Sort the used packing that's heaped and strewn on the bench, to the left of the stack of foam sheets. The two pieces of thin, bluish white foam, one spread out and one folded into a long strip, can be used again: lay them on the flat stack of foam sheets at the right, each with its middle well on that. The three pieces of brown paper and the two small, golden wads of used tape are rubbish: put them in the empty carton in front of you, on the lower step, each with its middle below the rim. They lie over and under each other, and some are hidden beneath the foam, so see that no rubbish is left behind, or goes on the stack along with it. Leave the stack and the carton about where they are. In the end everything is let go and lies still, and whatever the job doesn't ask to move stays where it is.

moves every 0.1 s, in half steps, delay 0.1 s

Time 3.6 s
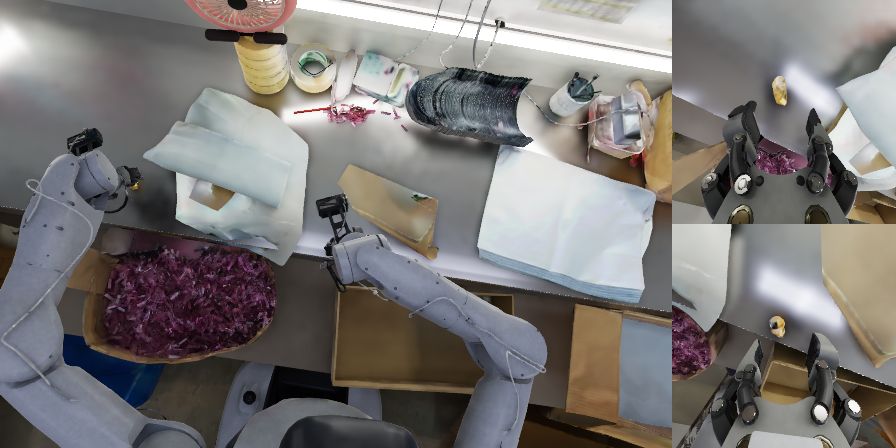C578 R518756292491596525595501531063e589693232 L383755326484595527588501548063e390669234

R491516496e489484507 L499510504
R493512498496500499500e491480506 L499508504498498499500
R499506502 L499508504
R497508503 L501508504498498501500
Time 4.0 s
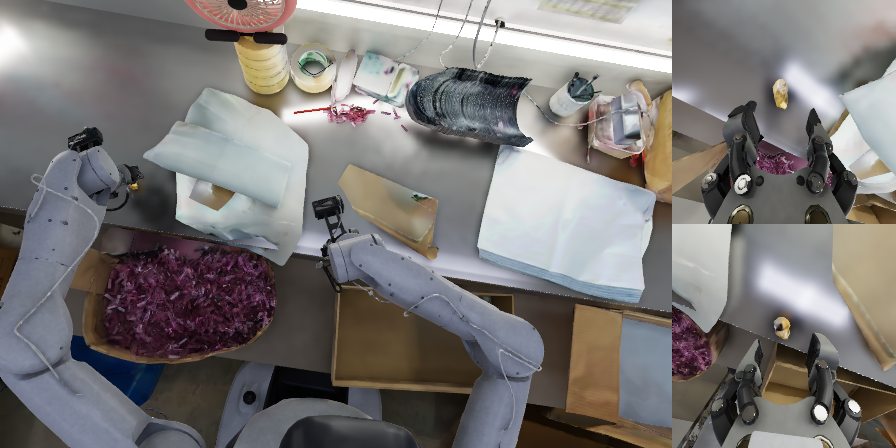C578 R517759292491597523595501530063e587692233 L383756327484596525587502549063e392670236

R494510500 L501508504498498501500
R496508499 L501504502
R498506499e497488503
Re499486502
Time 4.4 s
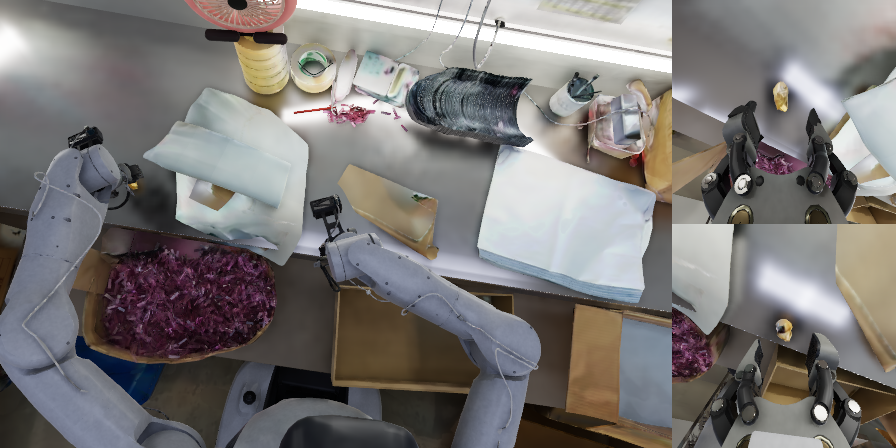C578 R515760291491597523595501531063e586692233 L382757328484596524586502551063e393671238

R504500501
hold
hold
hold
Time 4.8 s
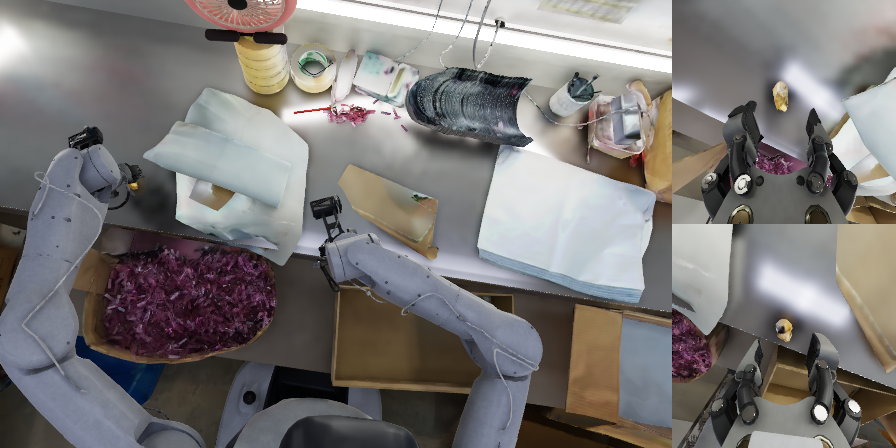C578 R516760292492597523595501531063e586690233 L382757328484596524586502550063e393671238

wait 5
R501504502 L499504502
R499508502 L497506505
R499510502 L495508505
R499512502 L495506503
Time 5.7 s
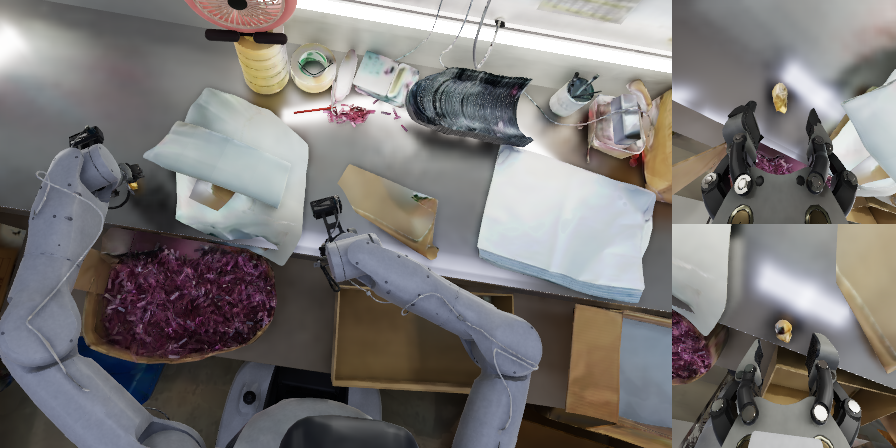C578 R516761292492597523595501530063e586690233 L382758328484596524586502550063e394671238

R496512501 L495506503
R496512501 L495508503
R496512501e494494502 L495508503
R498512501e496494501 L495508503e513500511
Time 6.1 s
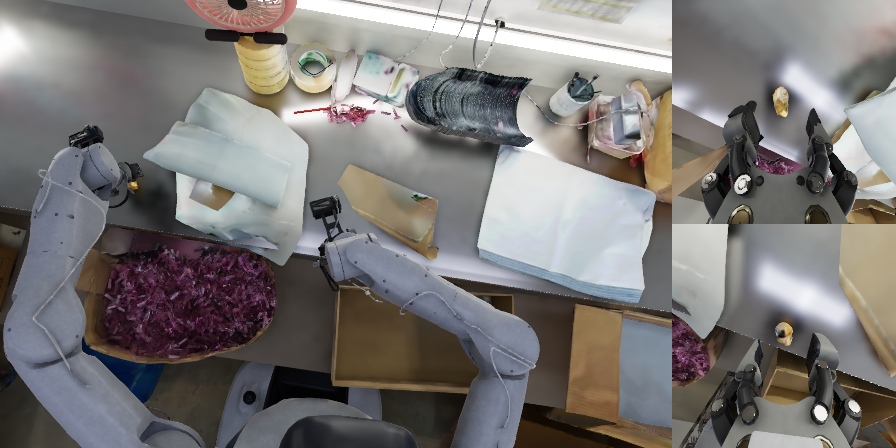C578 R515763292492597523595501530063e586691233 L381760329484596524586502550063e395672240

R501510502 L497508505e513498511
R499510502 L493506504
R498512501 L493506504
R498512499 L494510502
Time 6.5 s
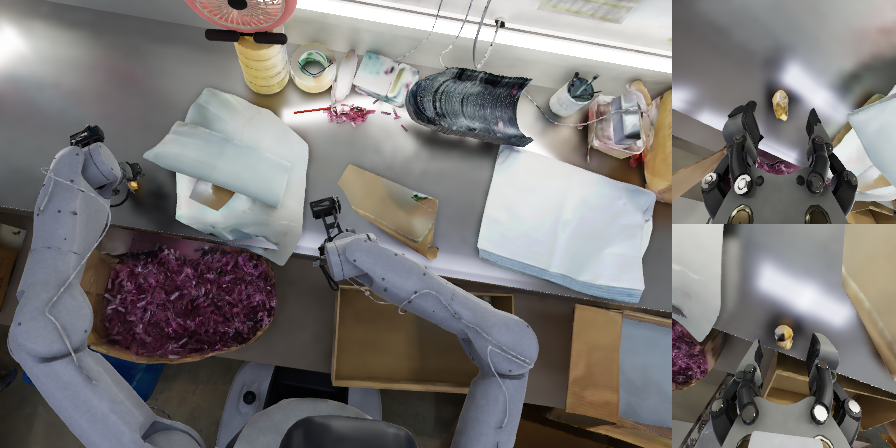C578 R515765292492597523595501530063e585691233 L381761330484596524586502550063e397672241

R498512499 L496510501
R498512501 L498510501
R500512500 L499508502
R499512498 L499508502
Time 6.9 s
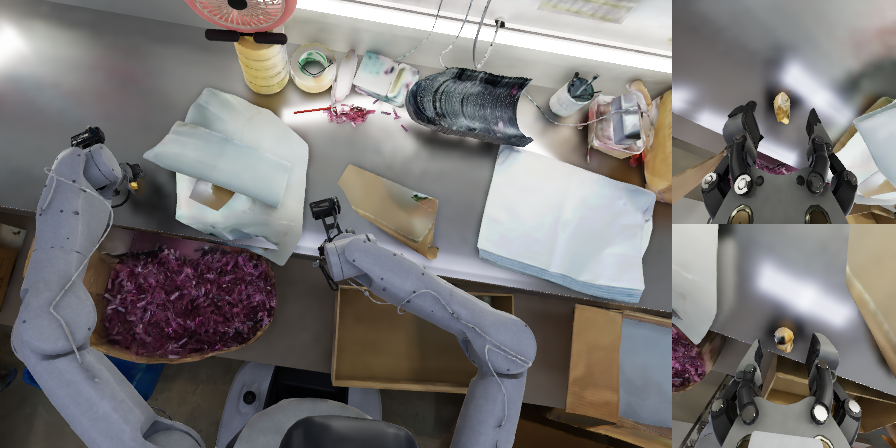C578 R515767292492597523595501530063e585692233 L380763330484596523586502550063e397674242

R498512499 L499508502
R498512501 L498510501e513498509
R500512500 L498510501e513498509
R499512498 L492506500
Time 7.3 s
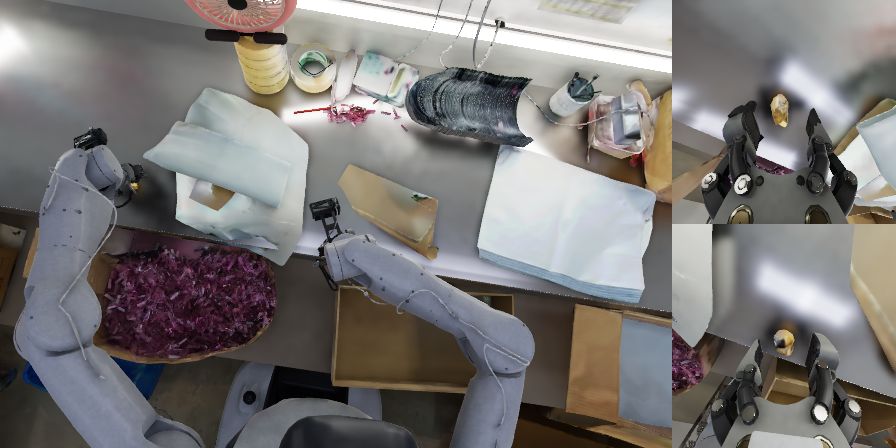C578 R515769292492597523595501530063e585693233 L381765330485596523586501550063e398674242

R499512498 L494506502
R498512501 L498510501
R500514500 L500510500
R498512499 L500510500
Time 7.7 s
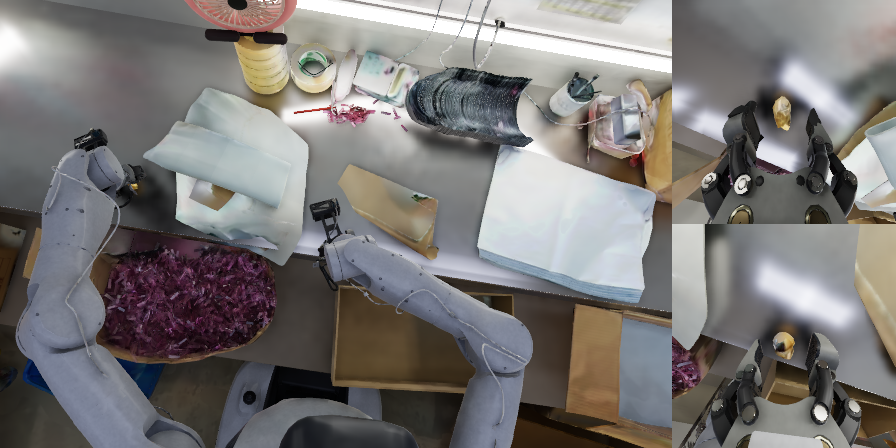C578 R515771293492597523595501530063e585694233 L380767330484596523586502550063e399674243

R500500500 L500500500
L500500500
hold
hold
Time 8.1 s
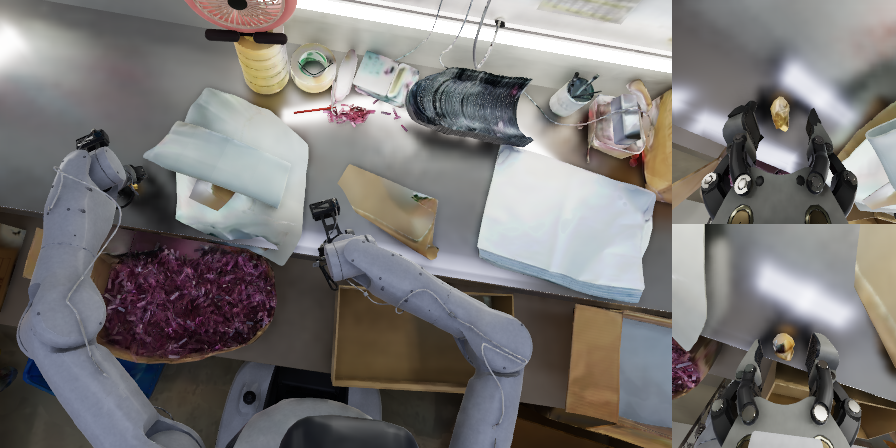C578 R515771293492597523595501530063e585694233 L381767330484596524587502550063e399675243

hold
R498498501500500500460 L498502499500500500460
R498496501500500500460 L498502499500500500460
R500498500500500500460 L498502501500500500460
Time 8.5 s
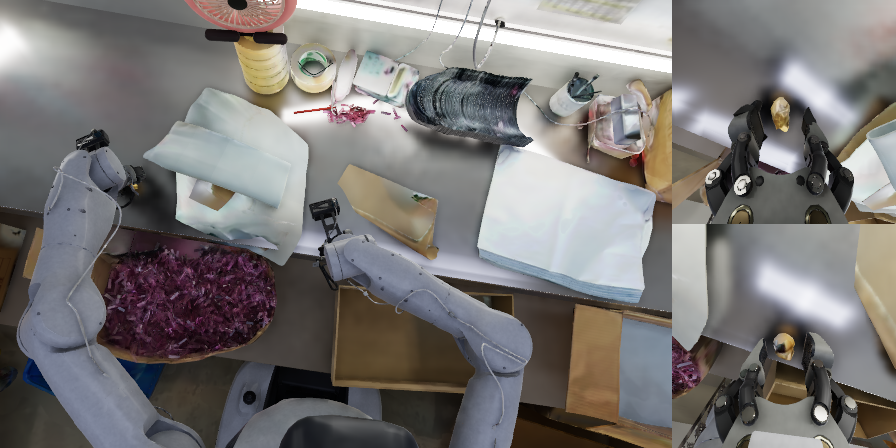C578 R515770293492597523595501531041e584694233 L381767330484596524587502550041e399675243

R500500500500500500468 L498500501500500500469
R500500500502500499480 L500500500500500500480
R500500500502500499480 L500500500500500500483
R500500500500500500480 L500500500500500500483
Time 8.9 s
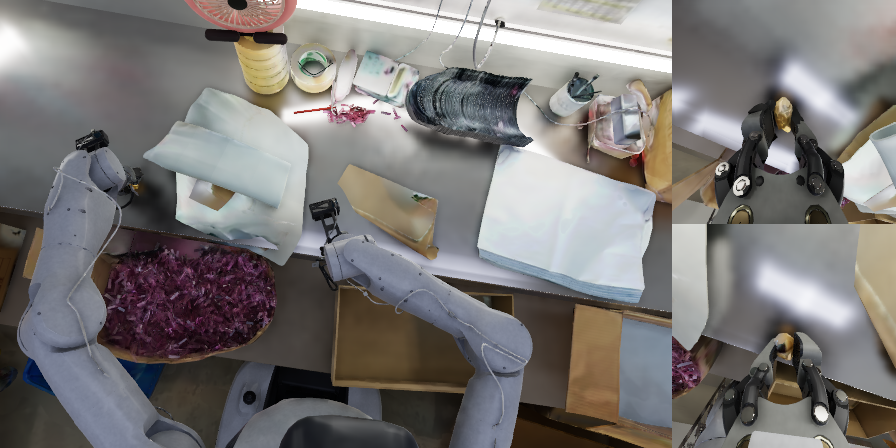C578 R515770293492597523595501531021e584694233 L380768330484596523586502550018e399675243

L500498500500500500483
hold
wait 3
R523462484500504500490 L514456490498510501490
R545424467498508501490 L528410482498522501490
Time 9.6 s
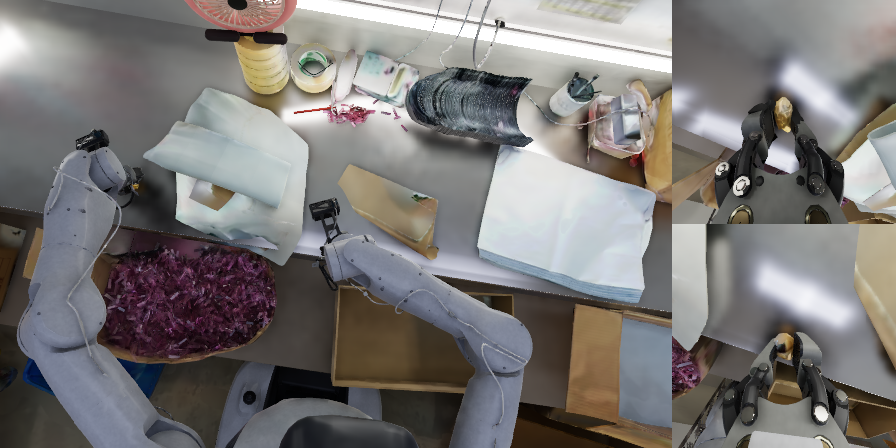C578 R516770292492597523595501530021e586693233 L381766329484596523587503549018e399673242

R552424470501508502490 L537404484502522499490
R551446472502506501490 L540426479499520498490
R549462466500506500490 L541442475498518499490
R532472479 L526460487500512500490
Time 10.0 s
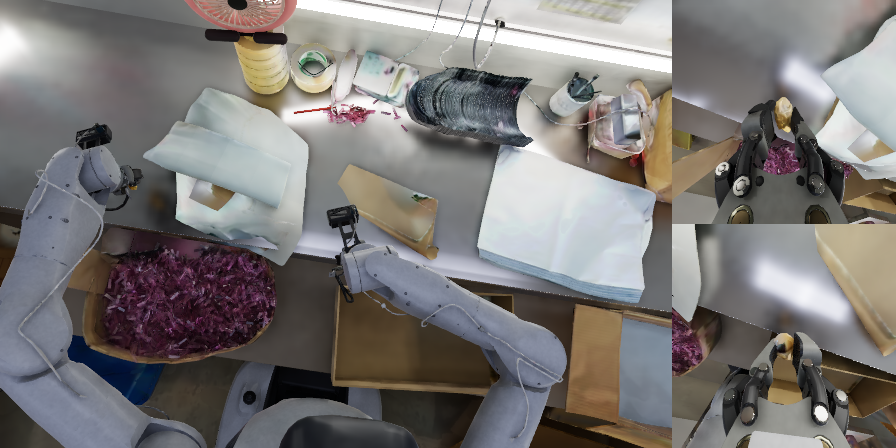C578 R526758284493597522597501525021e596687229 L388751325487596524594504535018e394663236

R536480478500504500490 L532470481500512500490
R549486466500506500490 L545472467498516501490
R558484462500506500490 L555466465500518500490
R560490459500506500490e554480455 L557474464500518500490
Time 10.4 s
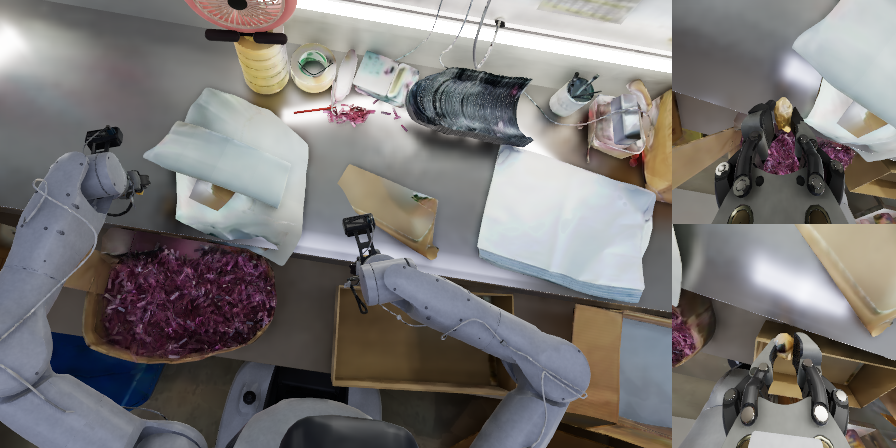C578 R534754278494597522598501522021e604685223 L396744320489596525597504525018e391658231

R562496459500506500490e553482451 L560484461498516499490
R563498458500506500490 L560488461498516499490
R562498459500508500490 L560492461500516500490
R562500459500508500490 L562498461498516501490
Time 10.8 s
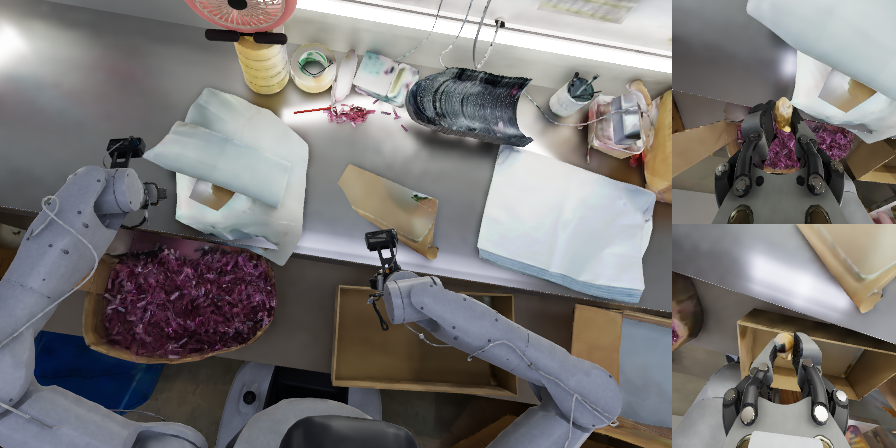C578 R545753270494597522598501518021e615682214 L408741312492597525599504514018e388654226

R560500459500506500490 L560500461498516501490
R561500457498506501490 L558498462500516500490e491502488
R561500457498506499490 L562498461500516500490e491504490
R562500459499506498490 L562498461498514499490
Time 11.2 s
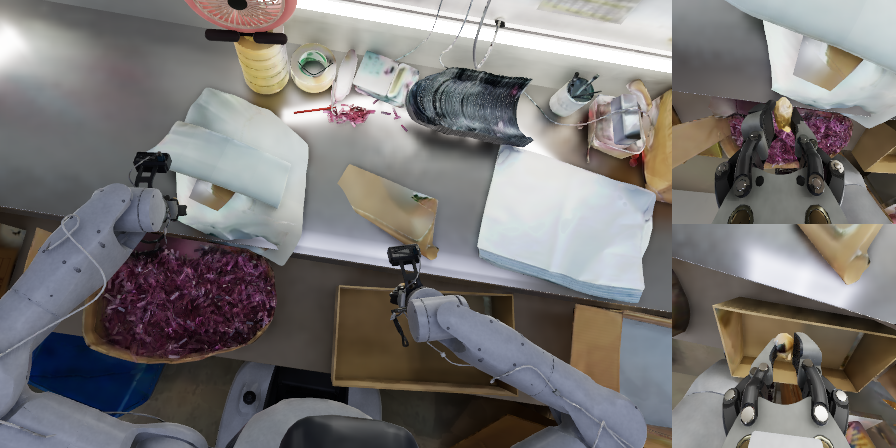C578 R557754261495598521599502514021e623683202 L420741304494597525600505503018e386654223

R559498457500506500490 L562498461498516499490
R561500457500508500490 L562498461500516500490
R560500459500508500490 L563498463500516500490
R559500457498506501490 L563498463500516500490
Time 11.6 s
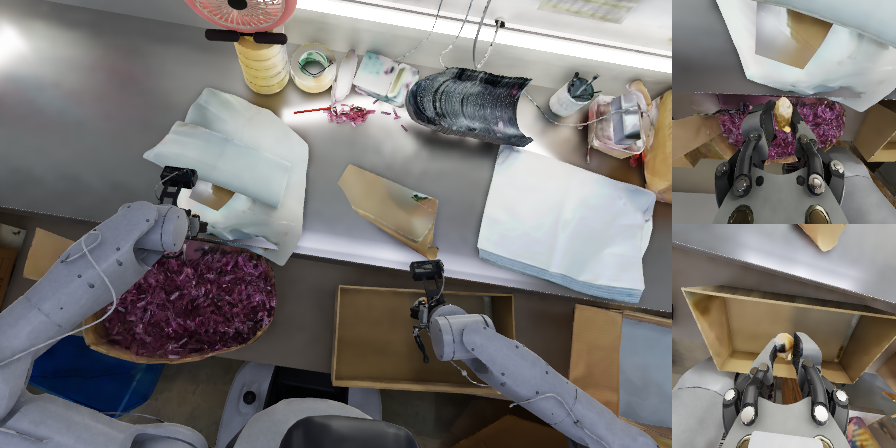C578 R569754253497598521599501511021e630683187 L432741296498597524600504492018e386653222

R561498457498506501490 L562498461498516501490
R561500457500508500490 L562498461498516501490
R559500457500508500490 L563500463501516502490
R559500455498508501490 L562502461501516502490
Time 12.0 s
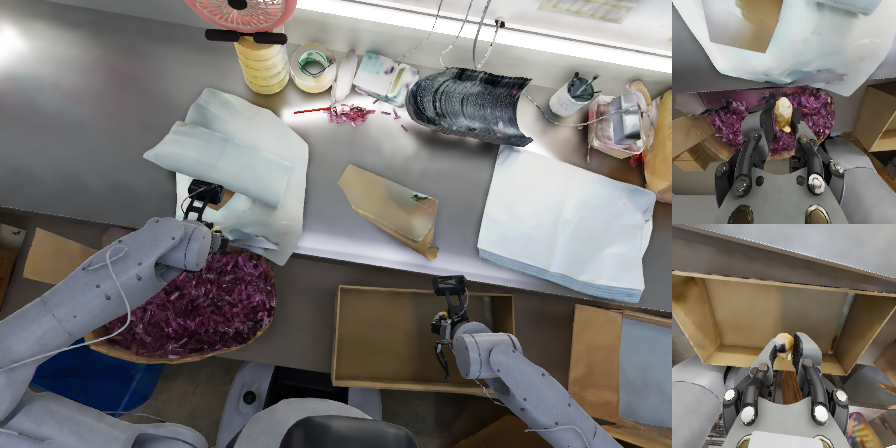C578 R581754244497598521600501507021e633685170 L444741288500597523598505482018e388651224

R559500457500508500490 L562500459498516501490
R559500457500508500490 L562500461498516501490
R560502455498508501490 L562500461498516501490
R559502457500508500490 L562502459498516501490
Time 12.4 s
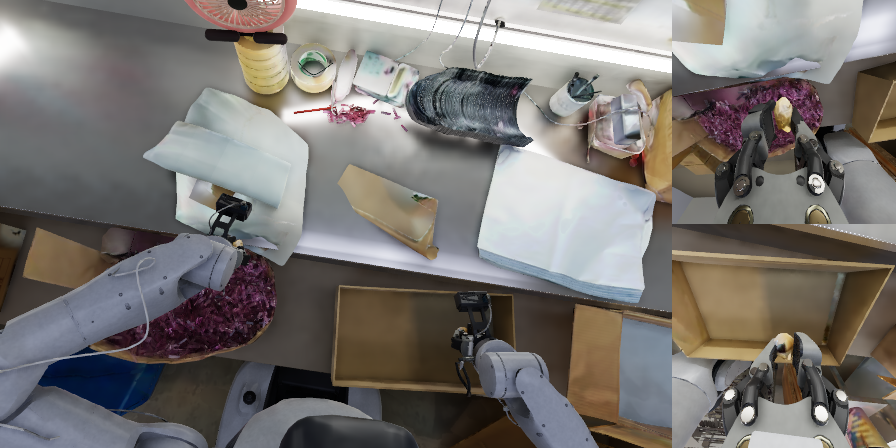C578 R592754235498598520600501504021e631689153 L457741280502597522596505471018e392649227

R558510460500510500490 L562500461498516501490
R558520460500510500490 L562500459498516501490
R555526458498510501490 L560500461500516500490
R548540462498508501490 L562502459500516500490
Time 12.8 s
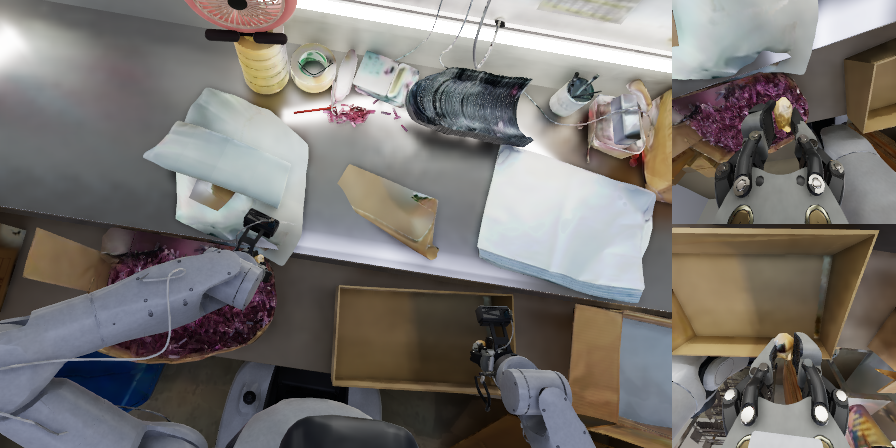C578 R604756227500598520600501499021e627691139 L469740272504598521592504461018e398647231

R539554469 L562502459499516502490
R535558468499504502490e485478469 L562502459499516502490
R524564475e494474485 L562500461498518501490
R520572480 L563502458498518501490
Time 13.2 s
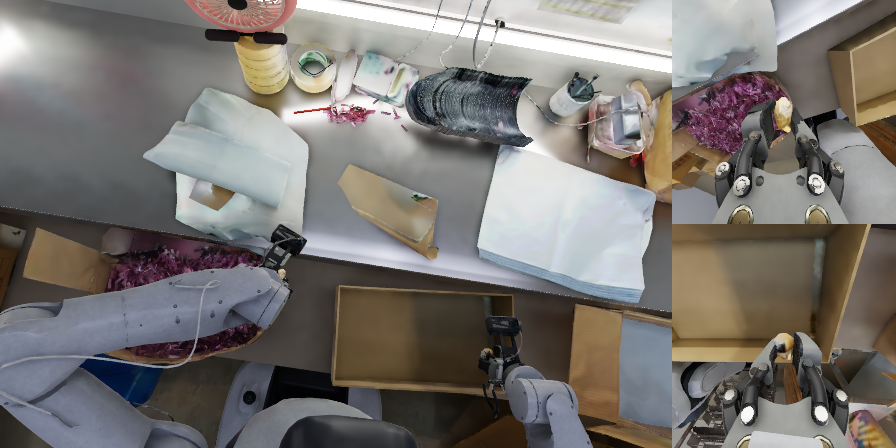C578 R611766222499598521600501496021e623690131 L481741264505598520587505451018e406644237

R510574485 L562502461500516500490e558478518
R503574489 L562502459498516501490e562476515
R500574494 L560498461501516502490
R498574494 L563498463500516500490
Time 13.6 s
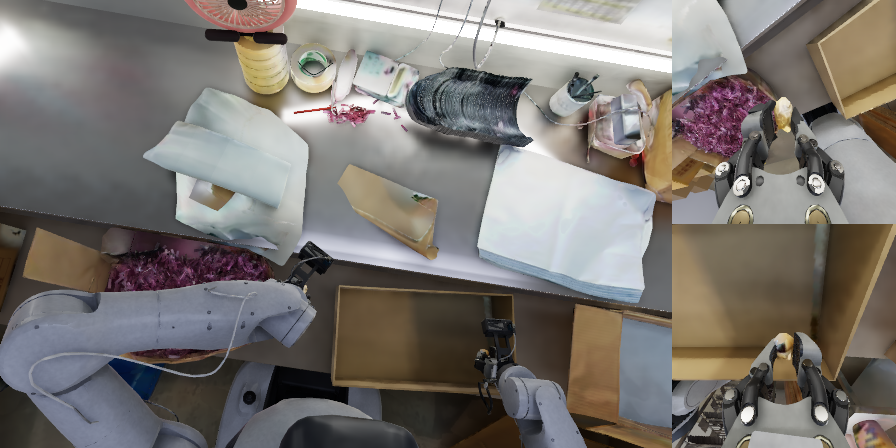C578 R613780220499598520600501495021e625688133 L493741255507598518581504442018e417641240

R499562496 L562500459498516501490
R498552494 L563502458498516501490e568482507
R499546498 L564502460500516500490e571480502
R499536496 L561500465500516500490
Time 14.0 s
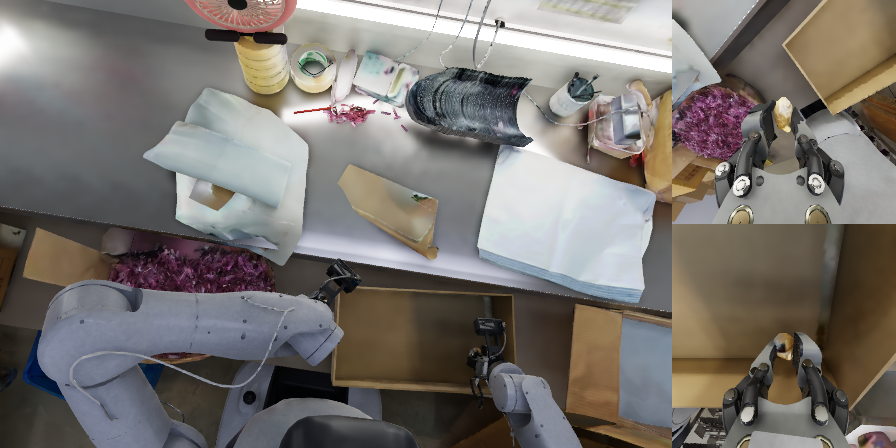C578 R613792220499598520600502495021e627688138 L505741247509598516575504433018e429640243

R499528498 L562500461500516500490
R499524498 L562502459498516501490
R499516498 L560512459498518501490e574490491
R499512498 L560522461498520501490e577490488
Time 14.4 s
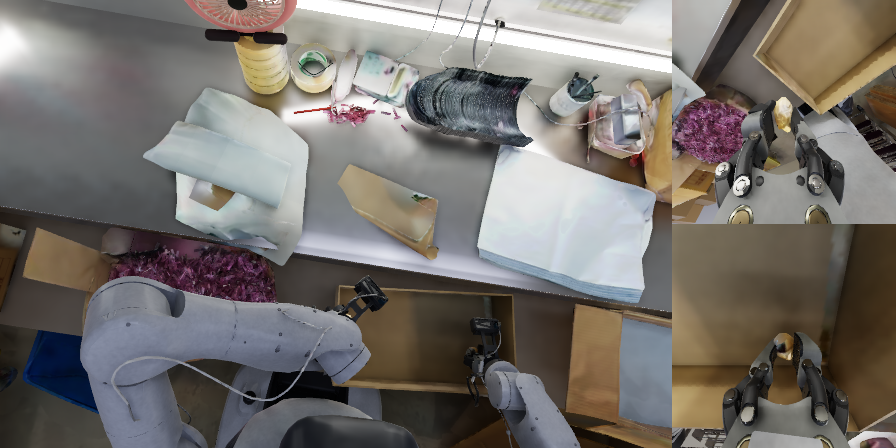C578 R613797220499598520600502496021e629689142 L518741239511598514566503425018e442639244

R500508500 L555524467501520502490
R499506498 L548538471500514500490
L544552470498510501490
L536556472498506501490
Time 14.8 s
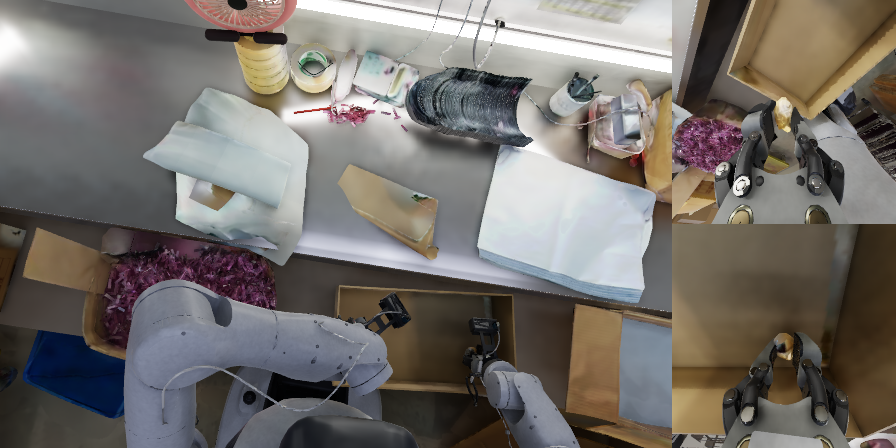C578 R613798220499598519600502496021e629689143 L528747233512599512557503418018e456640243

L526562481e554532502
L515570488e549536504
L510572491
L506574492
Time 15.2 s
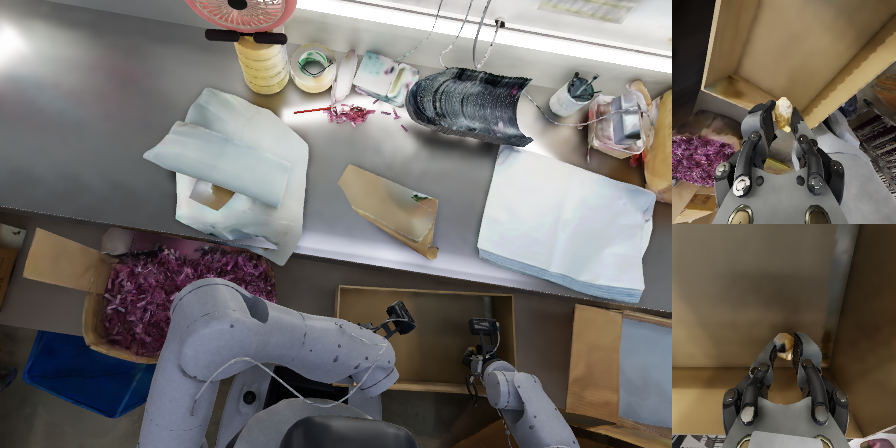C578 R613798220499598519600502496021e629689143 L533760229513598512556503417018e466647244

L501576496
L497574497
L499574496
L501574496
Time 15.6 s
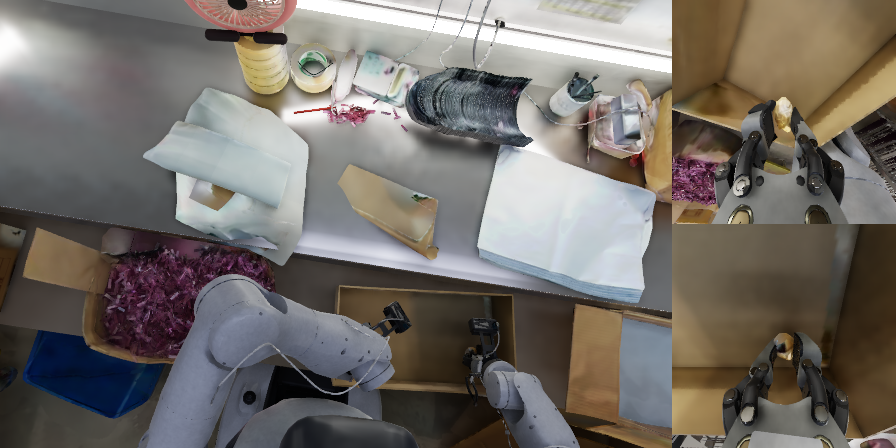C578 R613798220499598519600502496021e629689143 L534774229512599512556503417018e471657246

L499570496e513564511
L499546496e504546509
L498536494
L502534499
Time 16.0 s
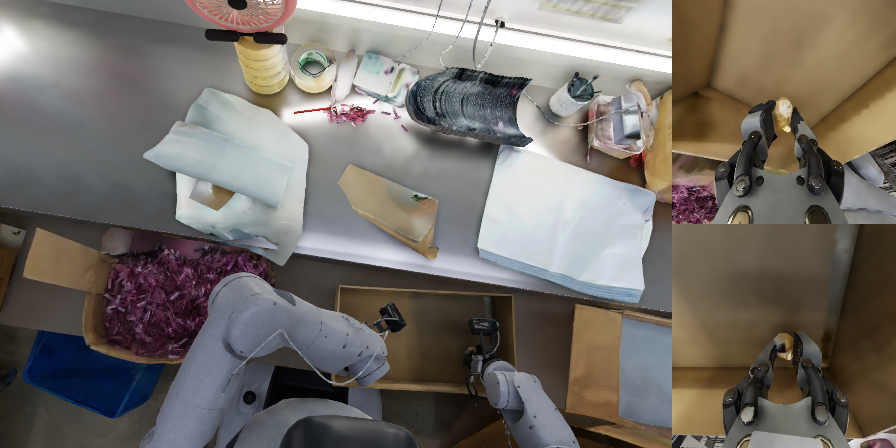C578 R613798220499598519600502496021e629689143 L533786229512599511556503417018e474667248

L499536498
L501528498
L501524498
L501518498
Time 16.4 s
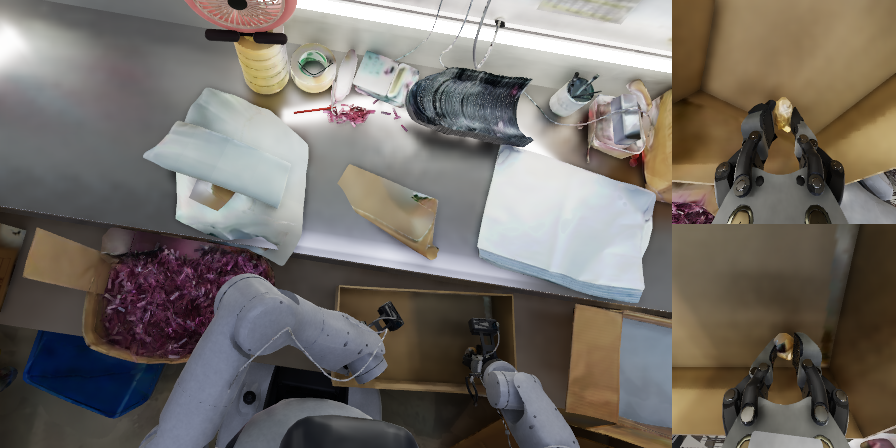C578 R613798220499598519600502496021e629689143 L533792229512599512556503417018e476671248

L501516498
L501512498
L501512498
L501512498
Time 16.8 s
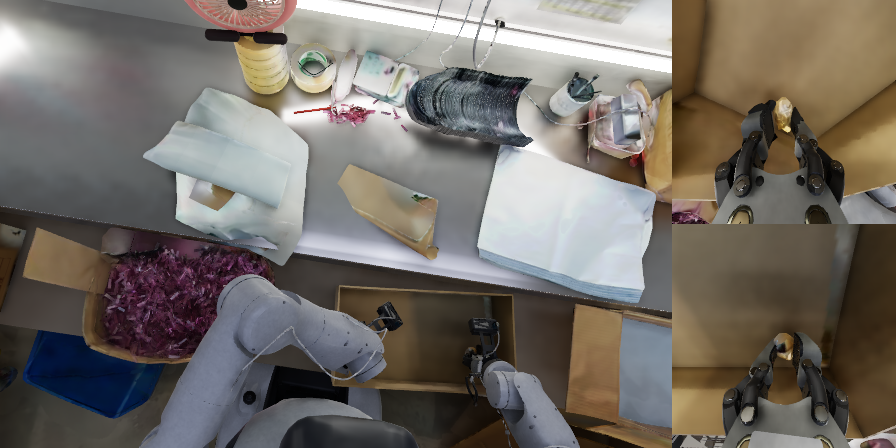C578 R613798220499598519600502496021e629689143 L533795229512599512556503417018e476674248

L503512497
L503510497
L501504498
hold
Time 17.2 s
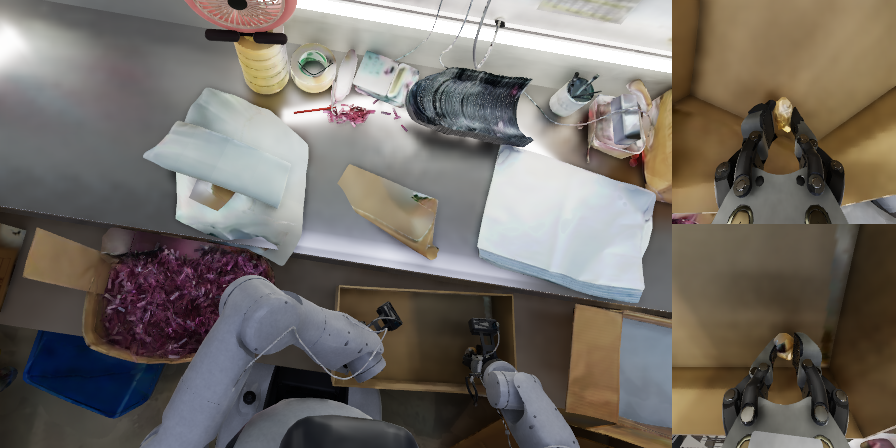C578 R613798220499598519600502496021e629689143 L533796229512599512556503417018e477675248

hold
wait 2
R500500500500500500530 L502500499500502500530
R500500500500500500530 L502500499500502500530
R500500500500500500524 L500500500500500500524
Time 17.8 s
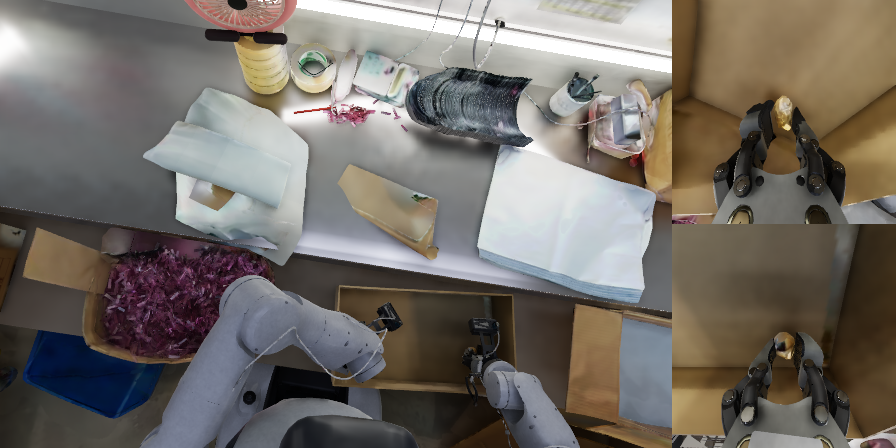C578 R613798220499598519600502496034e629689143 L534796229512599511555503417031e477675248

R500500500500500500507 L501500502500500500507
hold
L500500500
L500500500
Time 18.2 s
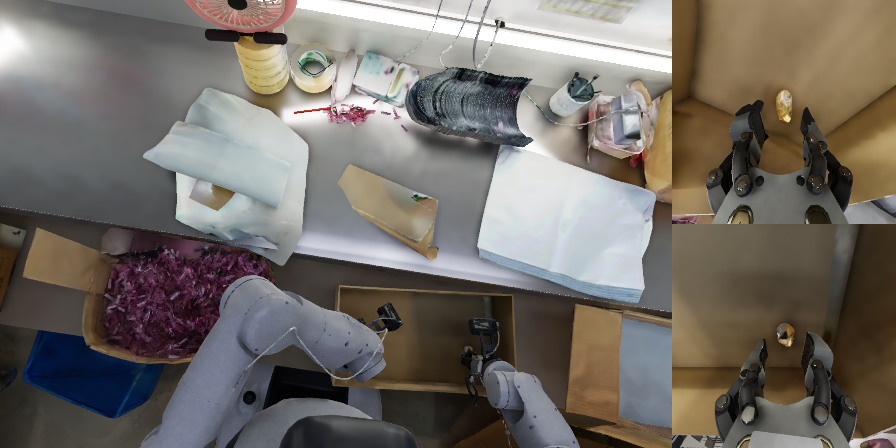C578 R613798220499598519600502496049e629689142 L534796229512599511555503417047e477674248

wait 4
R501460502500500500540 L499454502
R501420504500500500540 L497408505501498502500
R508396514504502499540 L504384515502496499500
R512396515504502499540 L508384521503496495500
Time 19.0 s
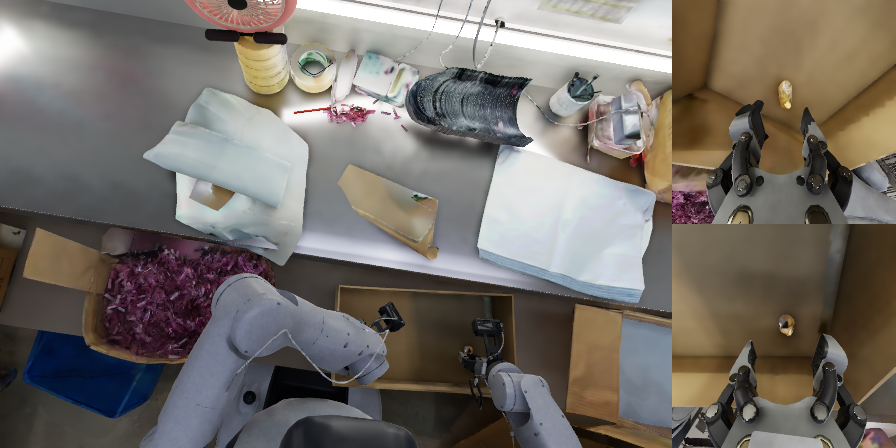C578 R613789219499598517600502496087e627688138 L533785229511599511556503417047e474666248

R513396519508496498528 L510386530505494495500
R516396521510492499513 L512388536505492495500
R518398522510494499500 L516392543505492495500e456436489
R523400525510494497500 L515394550505492495500
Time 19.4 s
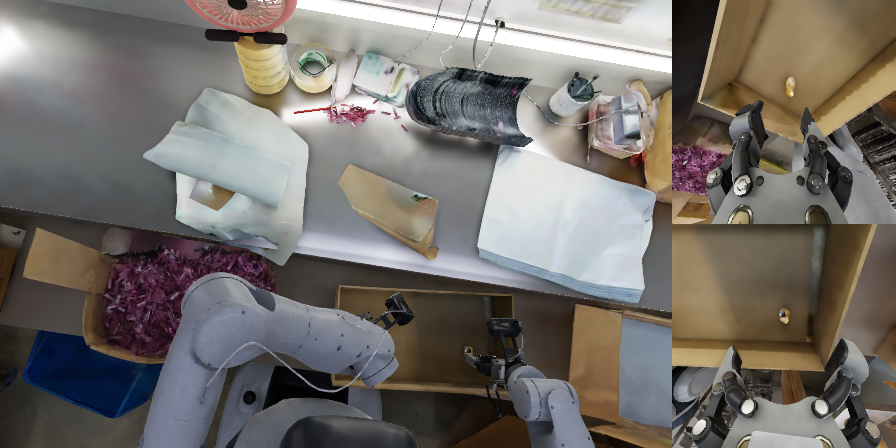C578 R615769221498598520600502500120e623689130 L535763235513598514559503420047e466651246

R526402535512492499500e500490500 L519406565506490492500
R532404541512492499500e507486511 L522416577506490492500
R534426541508494498500 L520442575505492495500
R528442544508494498500 L521462573505492495500
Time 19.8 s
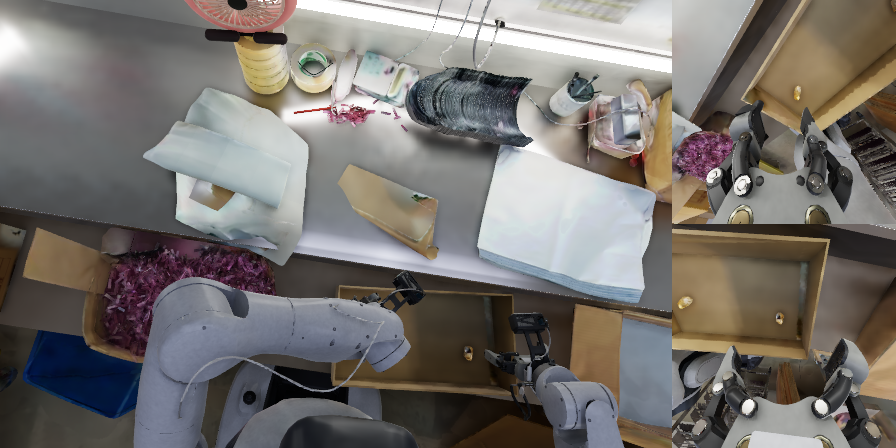C578 R619751228496596526600503505120e623688130 L538746247516597517564503423047e460643244

R521452542506494498500 L515478564503492495500
R523458548506494498500 L516486566503494495500
R525464553506494498500e519486540 L517494572503494497500
R524468550506494500500e517484539 L516498568503494497500
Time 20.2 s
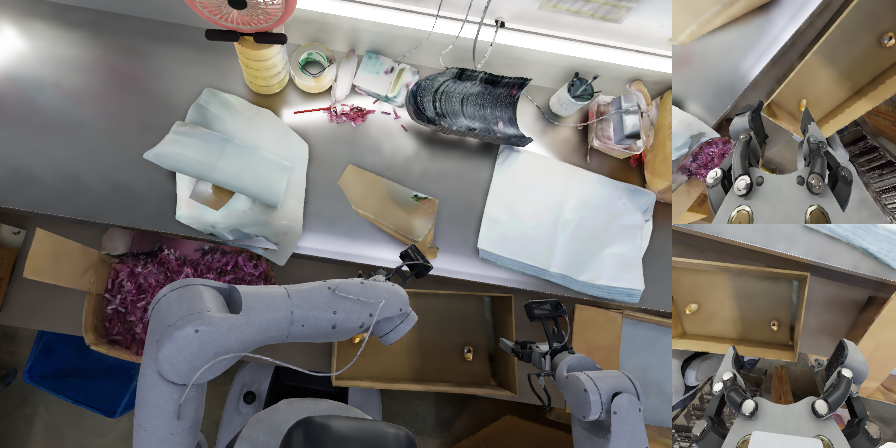C578 R624742237496595529600502509120e627688137 L542741261518596520567503426047e460643244

R522476550506494500500 L515502564501494498500
R525478553506494498500 L516506568501494498500
R523480554504494499500 L516506566503494497500
R523478554504494499500 L516514562503494497500
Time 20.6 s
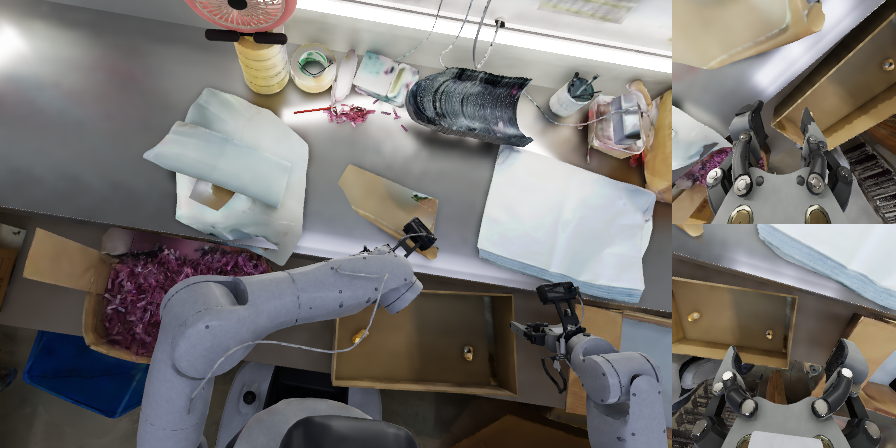C578 R629738247494594532599502513120e630686145 L545741275519595523570503429047e463646245

R524478558506494500500 L517520564501494498500
R523478556506496500500 L514524562501494498500
R523478556506496500500 L514530560503494497500
R523476556506494498500 L515536556501494498500
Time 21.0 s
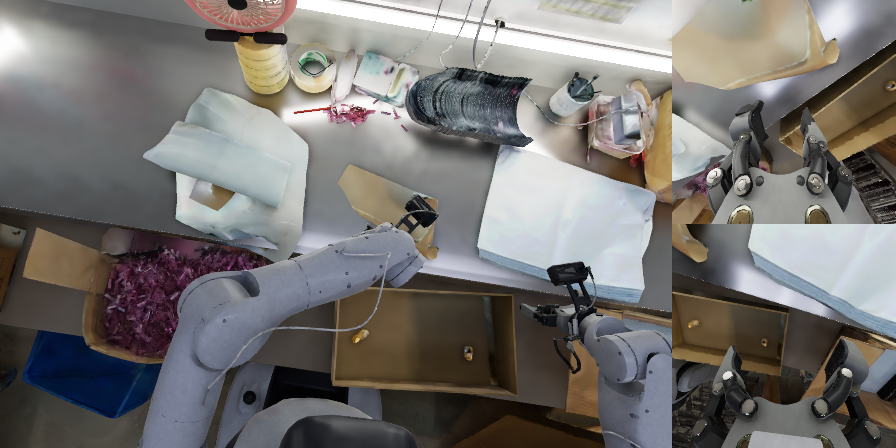C578 R633734258492593535599502517120e632686155 L548744288520594526573503432047e467653247

R522478550504494499500 L513536550501494498500e518556514
R513484532 L508524531e507542511
R509488527 L509524518
R512488528504498499500 L510524520499498498500
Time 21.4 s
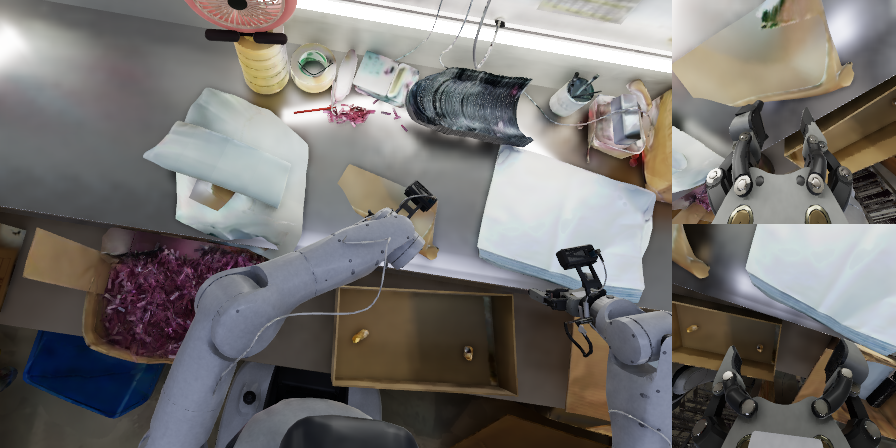C578 R637731266492593536598501520120e633686163 L550750297521594528575503434047e470662248

R512486528 L506524521
R510488522504498501500 L504520515499498498500
R507490517 L503518512
R506490513 L503516510502498499500
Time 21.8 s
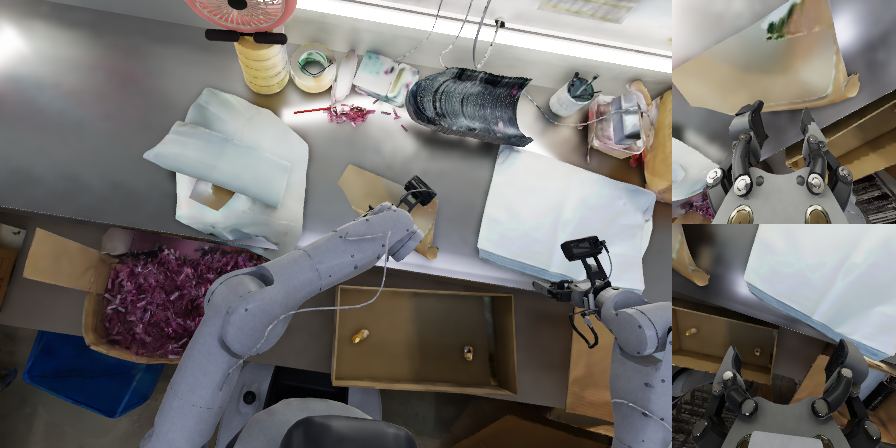C578 R639730270491592538598501521120e633686167 L552753301521594528576502435047e473666248

R503490512 L504512509
R505492511502498499500 L504510507
R504492509 L502508506
R504492509 L502510506
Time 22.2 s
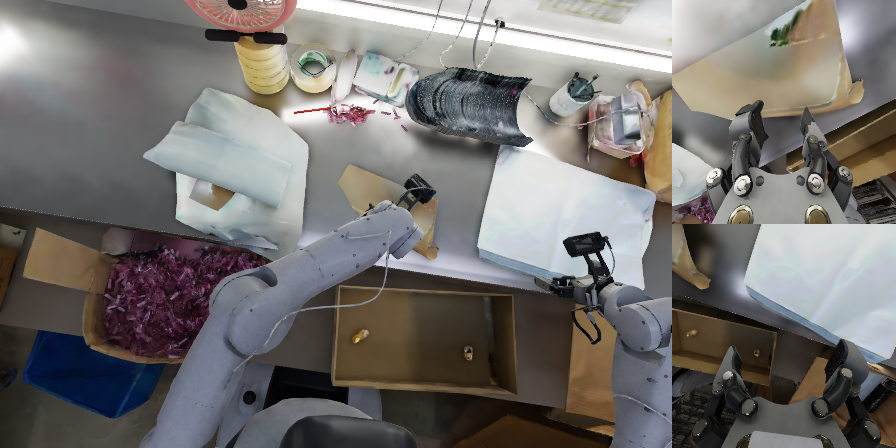C578 R639729272490592538598501522120e633686169 L552755303521593529576503435047e474669248

R504492509 L502510506499498498500
R504494507 L501508504
R501494504 L500504500
R501494502
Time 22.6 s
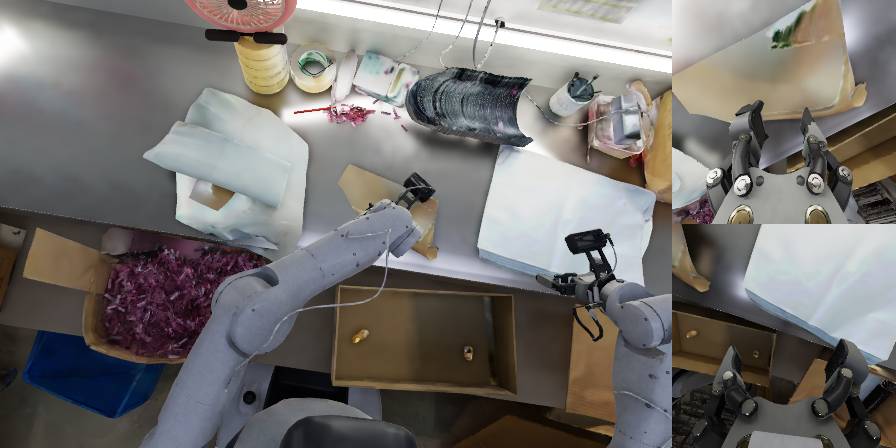C578 R640729274490592539598501522120e633686170 L552757304522593529576502436047e474670248

R502494499
R502496499
R502496499
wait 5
L502504499
L502508501
L502512501
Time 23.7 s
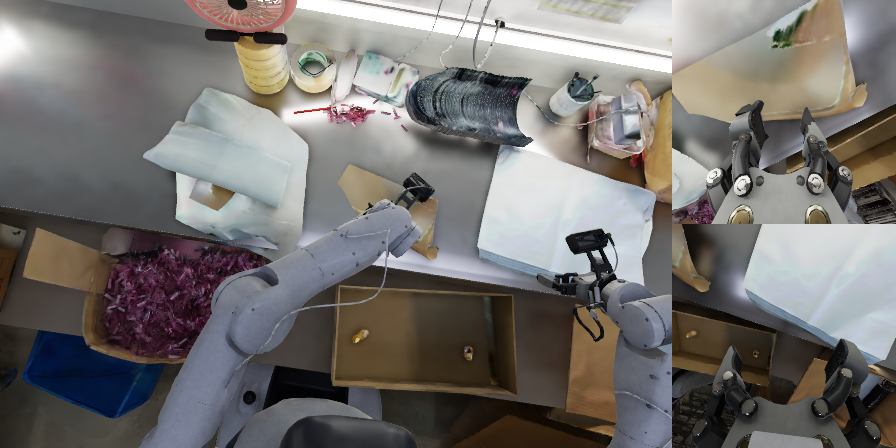C578 R640728274490592539598501522120e633686170 L552757304522593529577502436047e474671248

L502512499
L501510498
L502510499
L502512499
